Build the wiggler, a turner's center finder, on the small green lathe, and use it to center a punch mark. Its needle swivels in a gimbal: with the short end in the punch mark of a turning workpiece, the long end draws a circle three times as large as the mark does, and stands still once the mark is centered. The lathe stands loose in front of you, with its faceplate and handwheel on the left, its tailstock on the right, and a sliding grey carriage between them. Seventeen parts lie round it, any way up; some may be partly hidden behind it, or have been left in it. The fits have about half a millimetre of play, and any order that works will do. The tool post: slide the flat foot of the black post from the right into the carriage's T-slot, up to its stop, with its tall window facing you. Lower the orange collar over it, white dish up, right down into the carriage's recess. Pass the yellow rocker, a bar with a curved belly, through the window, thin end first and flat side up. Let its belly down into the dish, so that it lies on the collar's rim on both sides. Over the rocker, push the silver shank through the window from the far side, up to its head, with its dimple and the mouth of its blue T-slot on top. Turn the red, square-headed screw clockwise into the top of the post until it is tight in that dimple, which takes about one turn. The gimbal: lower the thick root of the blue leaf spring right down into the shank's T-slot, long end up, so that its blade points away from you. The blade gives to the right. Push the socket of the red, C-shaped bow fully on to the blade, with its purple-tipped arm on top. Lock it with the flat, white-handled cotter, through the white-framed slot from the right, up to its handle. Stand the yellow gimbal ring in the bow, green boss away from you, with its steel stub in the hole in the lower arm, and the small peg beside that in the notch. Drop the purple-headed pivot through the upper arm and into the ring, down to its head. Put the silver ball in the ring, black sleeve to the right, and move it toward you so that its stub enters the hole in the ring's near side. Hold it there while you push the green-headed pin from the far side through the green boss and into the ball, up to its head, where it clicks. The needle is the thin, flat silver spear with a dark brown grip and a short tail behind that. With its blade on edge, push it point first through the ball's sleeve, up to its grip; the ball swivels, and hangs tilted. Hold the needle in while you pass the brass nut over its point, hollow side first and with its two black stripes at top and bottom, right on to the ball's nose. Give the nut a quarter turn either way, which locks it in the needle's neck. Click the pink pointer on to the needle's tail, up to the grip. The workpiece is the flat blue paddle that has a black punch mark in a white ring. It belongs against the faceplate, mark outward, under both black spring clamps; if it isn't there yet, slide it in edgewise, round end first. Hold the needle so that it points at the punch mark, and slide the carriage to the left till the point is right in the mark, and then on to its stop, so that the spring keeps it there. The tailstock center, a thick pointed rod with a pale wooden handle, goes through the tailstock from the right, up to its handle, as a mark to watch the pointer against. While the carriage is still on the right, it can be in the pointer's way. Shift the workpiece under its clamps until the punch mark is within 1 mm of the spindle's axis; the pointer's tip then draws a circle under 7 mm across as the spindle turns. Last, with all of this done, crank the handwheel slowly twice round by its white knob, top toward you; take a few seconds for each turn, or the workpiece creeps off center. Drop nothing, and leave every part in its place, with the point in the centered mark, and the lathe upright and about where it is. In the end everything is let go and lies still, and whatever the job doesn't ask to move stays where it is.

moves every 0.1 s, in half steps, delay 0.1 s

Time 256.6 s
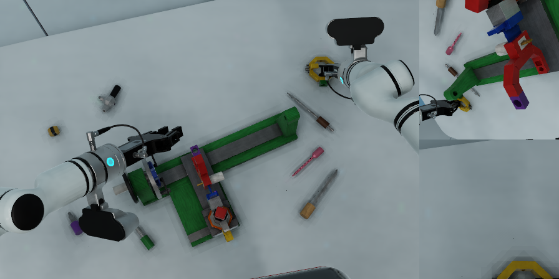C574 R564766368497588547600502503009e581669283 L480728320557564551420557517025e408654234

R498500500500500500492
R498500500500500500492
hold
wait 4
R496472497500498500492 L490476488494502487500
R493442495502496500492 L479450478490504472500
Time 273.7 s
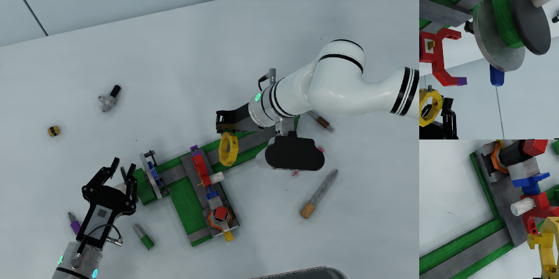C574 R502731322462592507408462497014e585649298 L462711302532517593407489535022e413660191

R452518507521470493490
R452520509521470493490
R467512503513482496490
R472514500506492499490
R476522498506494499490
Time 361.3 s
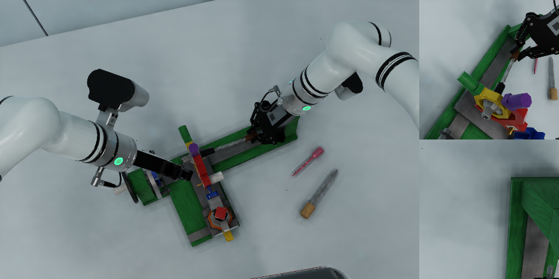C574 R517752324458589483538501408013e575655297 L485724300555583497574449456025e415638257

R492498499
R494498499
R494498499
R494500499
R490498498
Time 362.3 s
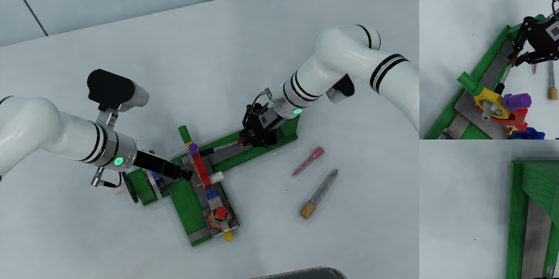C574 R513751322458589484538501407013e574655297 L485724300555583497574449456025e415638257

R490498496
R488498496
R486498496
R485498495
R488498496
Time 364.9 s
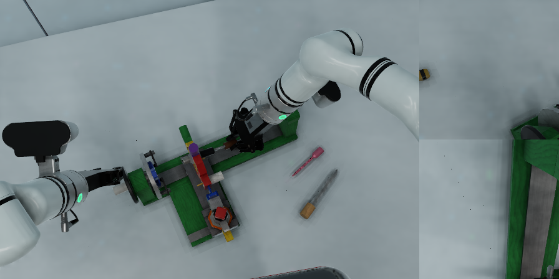C574 R507750320459590484538502408013e574655297 L450729301518592535598481501030e402625242

L454530521508478511500
L457530515506482511500
L465534519505486509500
L457540528505482509500
L457544528507480509500
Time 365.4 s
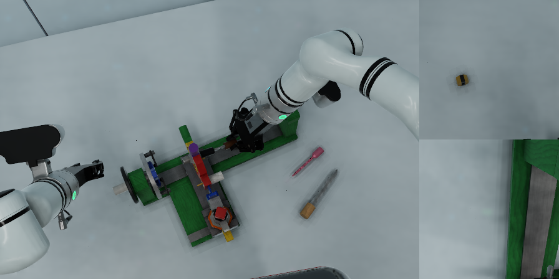C574 R507750320459590484538502408013e574655297 L439736306504591542598489516030e403633241

L461544528507482509500
L461548528505482509500
L463542527505484509500
L481528515503490505500
L486522512502492502500
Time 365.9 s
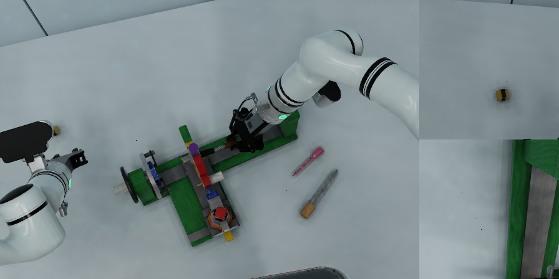C574 R507750320459590484538502408013e574655297 L428746314489588546595496531030e407645242

L481522515503492505500
L483522516503492505500
L490520511502494502500
L492514509502494502500
L497510508
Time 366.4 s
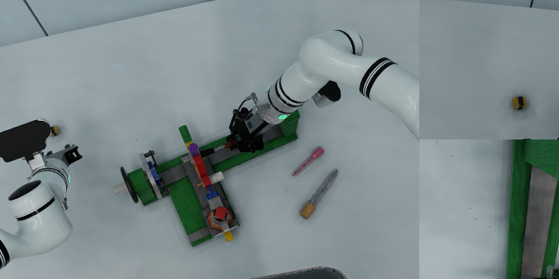C574 R507750320459590485538502408013e574655297 L422751317482586547592499538030e410650243

L497510508500496500500
L495508507502496500500
L499508506
L497508506500498502500
L495508505500496502500
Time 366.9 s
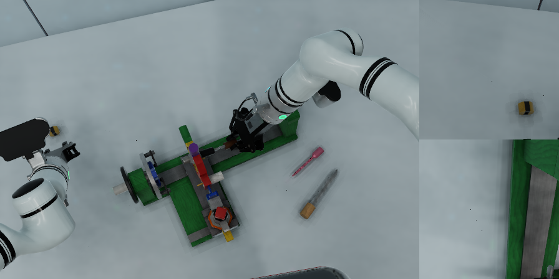C574 R507750320459590484538502408013e574655297 L420753319479586547591500541030e411652244

L503504505e507512497
L504502501
L503504496
L502502498
hold
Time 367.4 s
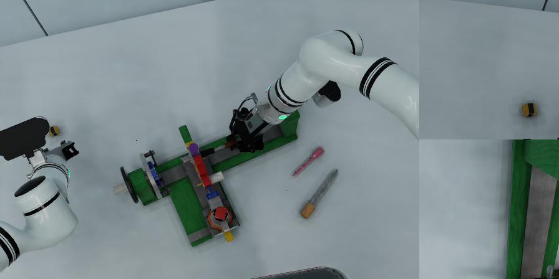C574 R507750320459590485538502408013e574655297 L420754319479586547591500542030e413654244

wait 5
L491514521
L482528540
L491518529
L500516524
L492522527
L490520527
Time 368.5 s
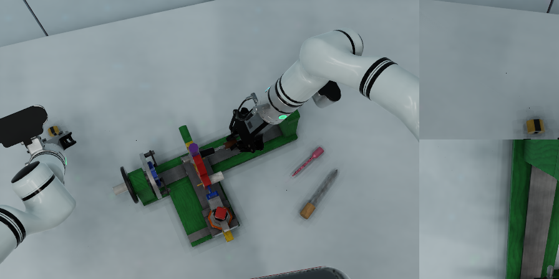C574 R507750320459590485538502408013e574655297 L416759327478586547591500542030e417655248

L499512516
L500510510
L498514510
L498514510
L501512508
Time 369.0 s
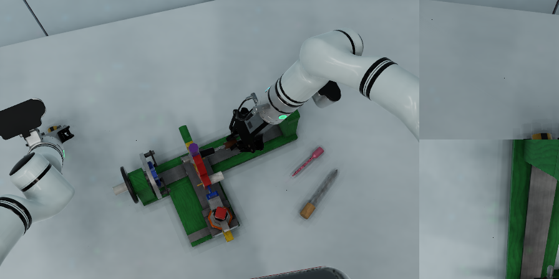C574 R507750320459590485538502408013e574655297 L415762330478586547591500542030e421657251

L499510506
L499510506
L499512506
L501512506
L501508504
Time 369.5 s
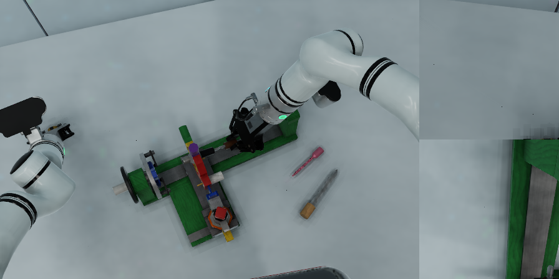C574 R507750320459590485538502408013e574655297 L414765332478586547591500542030e424659253

hold
hold
L500500500500500500470
L500500500500500500470
L500500500500500500480
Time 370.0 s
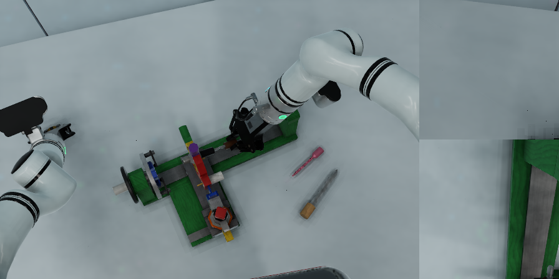C574 R507750320459590485538502408013e574655297 L414765332479586547591500542021e424658253

L500500500500500500480
L500500500500500500480
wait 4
L501472496
L503444494
L495412495499506504490
L497398493497512506490
L503390494497514504490
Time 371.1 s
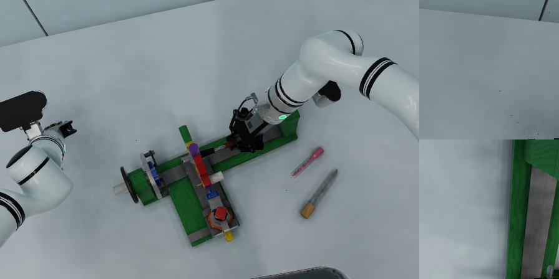C574 R507750320459590485538502408013e574655297 L418753330481587546592500538021e417651252

L505386497497514504490
L507384497497514506490
L509384497497514506490
L519394493495520503490
L528402490493526505490
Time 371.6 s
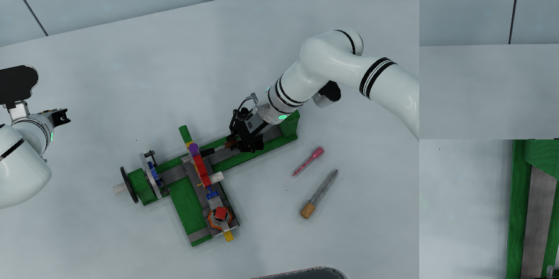C574 R507750320459590485538502408013e574655297 L424723328487588545598504521021e408630251

L536432488493530505490
L542456489493534505490
L545480483489534504490
L547486485491532505490
L549494484491534503490
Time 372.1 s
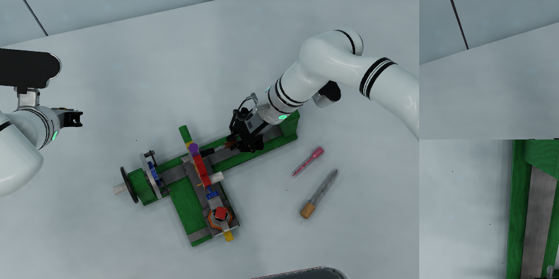C574 R507750320459590485538502408013e574655297 L436714324497592540599508490021e408619251

L550498482491536503490
L549498484493534503490
L552498482493534503490
L554500480494536501490
L553500482494536499490
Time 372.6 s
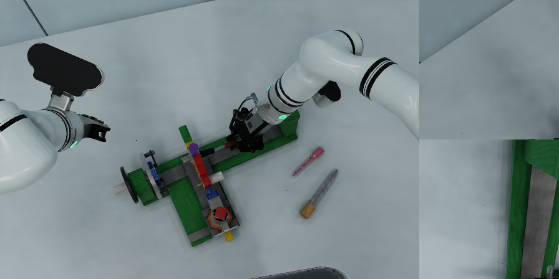C574 R507750320459590485538502408013e574655297 L448713319505594534591509460021e410618254

L555498483496536499490
L553498484498536498490
L553504482498536498490
L553508482498536498490
L556520481498536498490
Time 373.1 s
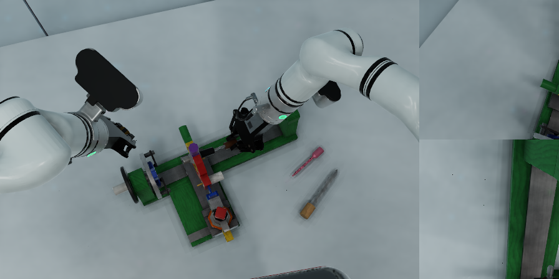C574 R507750320459590485538502408013e574655297 L463714314517595526569507428021e412620256

L553530482498536498490
L545550483498530498490
L536562488496522497490e520534517
L529566486496520499490e521534518
L530560491500516498490
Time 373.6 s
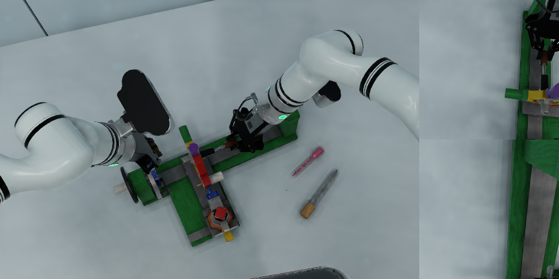C574 R507750320459590485538502408013e574655297 L472725310524595520550505414021e415627260

L526556492500514498490
L515550492498512500490
L515538494498508500490
L513532494498506498490
L512526498
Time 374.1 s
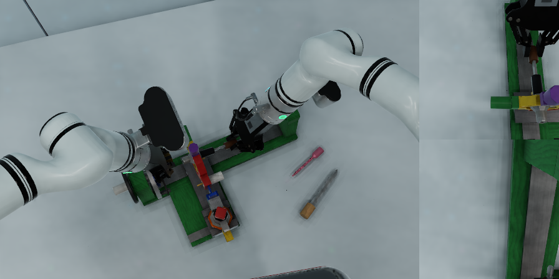C574 R507750320459590485538502408013e574655297 L478738309527595516540505408021e420635262

L511520498500502500490
L510514500
L508512501500504500490
L508510501
L510510500
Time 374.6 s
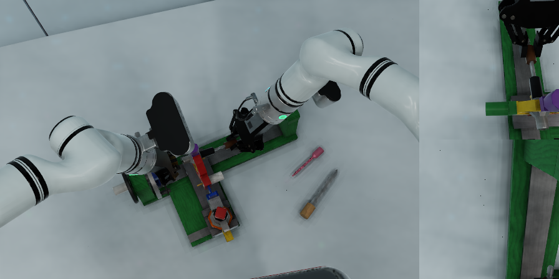C574 R507750320459590485538502408013e574655297 L480742309527595515538504407021e422639263

L508510501500502500490
L506508501
L504504501
hold
hold
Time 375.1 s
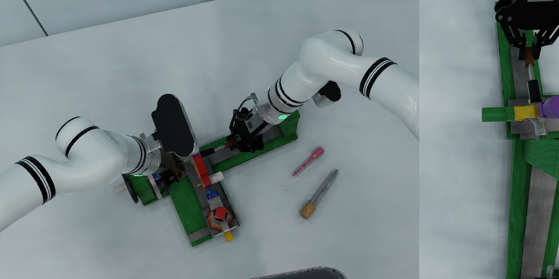C574 R507750320459590485538502408013e574655297 L481744309528595515537504407021e423640263

hold
hold
L502500502
L503502505502502500490
L504502503
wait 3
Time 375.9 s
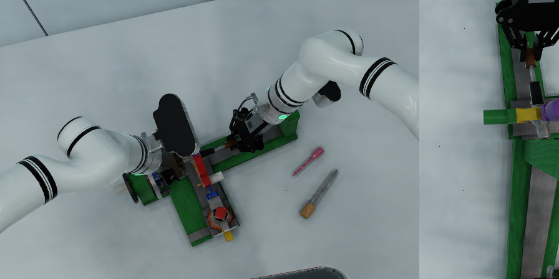C574 R507750320459590485538502408013e574655297 L482744309528595516536505407021e424640263

L502500500
L504500501
L504500501
L504502503
L504502503
L506500501
L504500501
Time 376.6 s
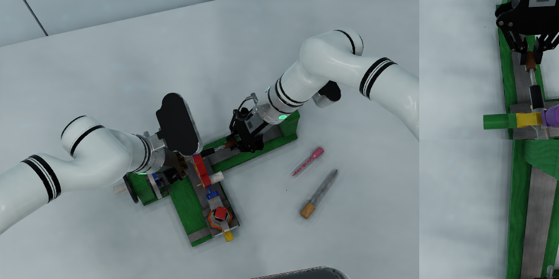C574 R507750320459590485538502408013e574655297 L483744310528595516536505407021e424640264

L504502501
L506502503
L510502504
L508502501
hold
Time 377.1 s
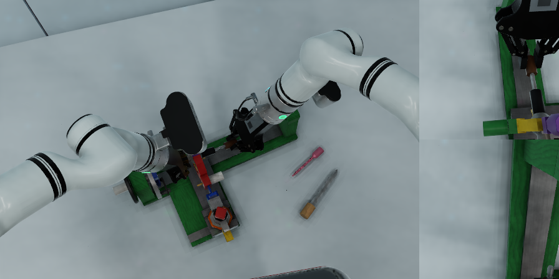C574 R507750320459590485538502408013e574655297 L485744310528595516536505407021e426641265

hold
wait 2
L504502503
L508502503
L508500503
L500500500
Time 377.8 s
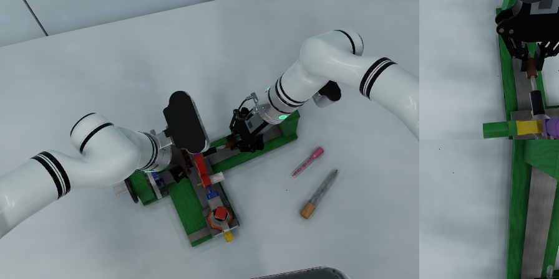C574 R507750320459590485538502408013e573655297 L485745311527595516536505407021e427641265

L500500500
hold
hold
hold
L500498500
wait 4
R494500499
R490498496
R486498496
R485498495
R486498496
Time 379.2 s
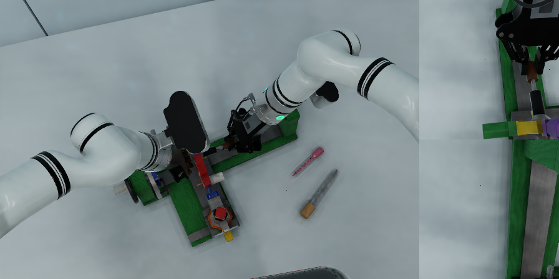C574 R506750319459590484538501407013e573655297 L485745311527595516536505407021e427641265

R486498496
R485498495
R485498495
R485496494
R485496494
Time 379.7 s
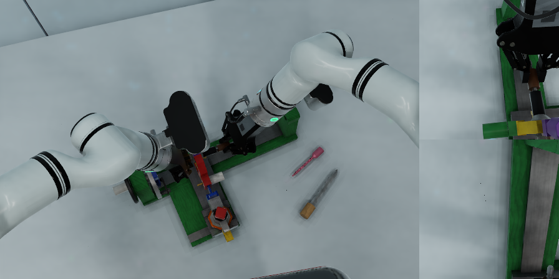C574 R503749318459590484538501407013e572655297 L485745311527595516536505407021e427641265

R490498496
R494498499
R494498497
R494498497
R494498499
R494498499
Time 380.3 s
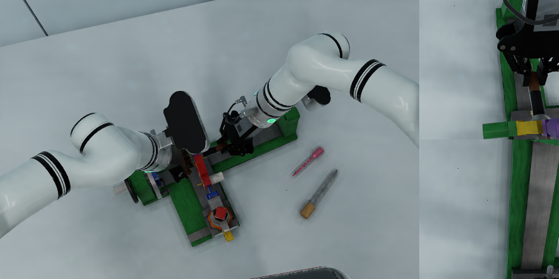C574 R503749318459590485538501407013e572655297 L485745311527595516536505407021e427641265

R494500497
R496500497
R496498497
R496498499 L502500500512502504490
L502500500523504510490
L502498500529510511490
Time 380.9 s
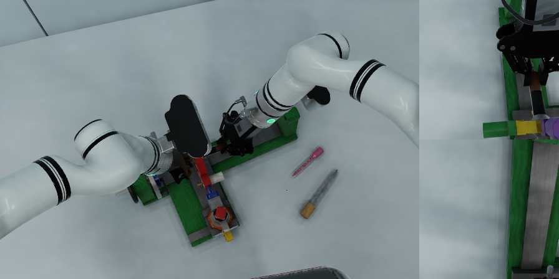C574 R502749318459590485538502408013e571655297 L485745311525595521537510408021e426641265

L502496500529512511490
L502498500529510511490
L504500501528510513490
L504502501529510511490e498566463
L506502501529508511490e499572455
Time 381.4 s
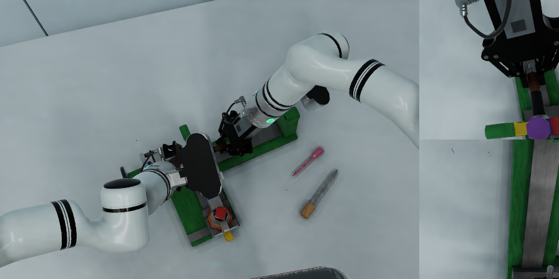C574 R502749318459590485538502407013e571655297 L485744311517588545526540412021e424648260

L506504499527506510490
L506502499527506510490
L504500499515504505490
L507500497e501518484
L504500499e500510490
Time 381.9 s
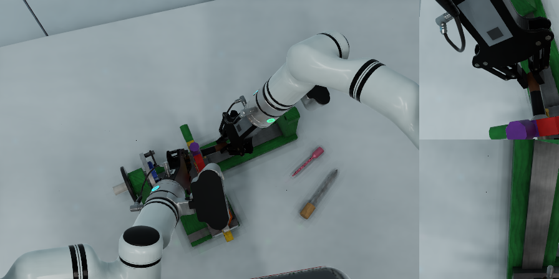C574 R502749318459590485538502407013e571655297 L485744311513580558520555419021e425659253

L504500499
L506500499
L506500499
L506500499
L506500499
L506500499500502500514
L506500499500502500514
L504500499500502500511
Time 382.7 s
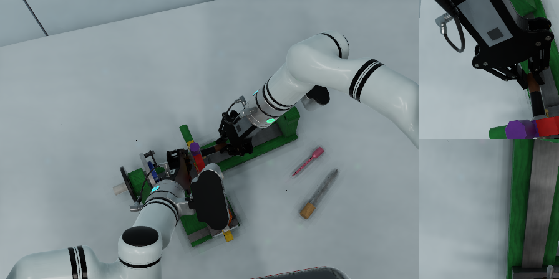C574 R501748318458590484538502407013e571655297 L485744311514580558521555419026e424660252

R508504503
R508504503
R508504503
R506504503
R506504503 L498498502489498492500
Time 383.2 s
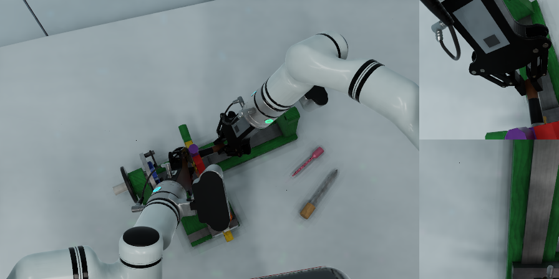C574 R501748318458590484538502408013e571655297 L486745311514580558520555419032e424658253

R504502501 L498498500477498482500
L493498503471496479500
L491498505471494479500
L493496505471494479500e485448520
L493496503471492479500e491452519
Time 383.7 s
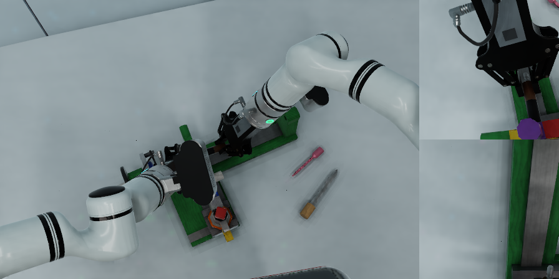C574 R502749318459590484538502408013e571655297 L486745310529588537528530409033e420647257

L496498501469490477500
L495498503471490477500
L495494507471486477500
L500496502469486477500
L505502493466486474500
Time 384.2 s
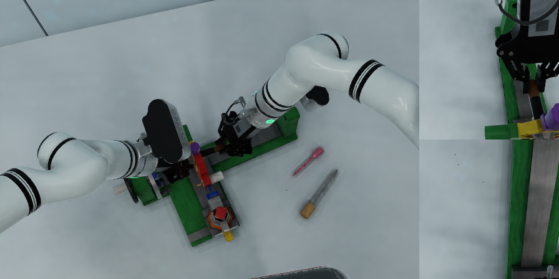C574 R502749318459590485538502408013e571655297 L485744312544588518536501407033e421642260

L508504487466488474500
L510502487478492484500
L512500490493496495500
L509498497
hold
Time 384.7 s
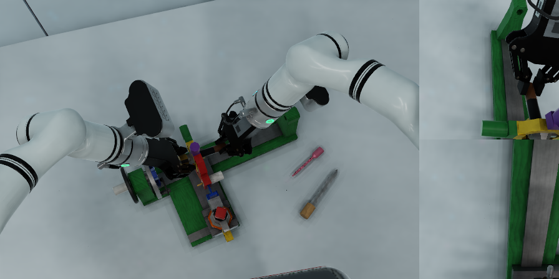C574 R502749318459590485538502408013e571655297 L486744310552585507540483410033e424648260

hold
hold
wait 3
L498502500497498495500
L494504499493498493500
L501504496495498495467
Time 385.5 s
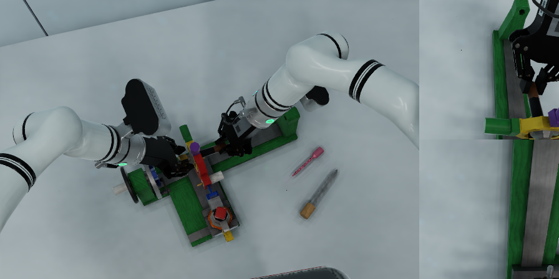C574 R502749318459590485538502408013e571655297 L484744311554584506541480411033e424648260

L507500497498500498467
L506500499500500498479
L504500501500500498479
L504498501500500498479
L504498499
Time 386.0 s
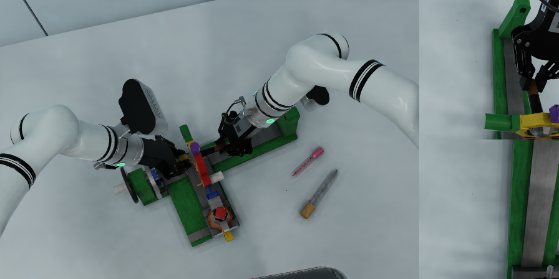C574 R502749318459590485538501408013e571655297 L485745310555584506541480411021e424649259

hold
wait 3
L502498500514504504490
L502498500527506510490
L498498500532506513490
L496496499532508513490
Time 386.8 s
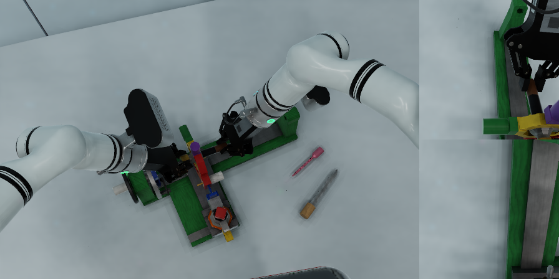C574 R502749318459590485538501408013e571655297 L485745310550585518540496408021e419647257

L496496497532508513490
L496498499534508514490
L498498500534512516490
L500496502536516516490
L502500500536512516490
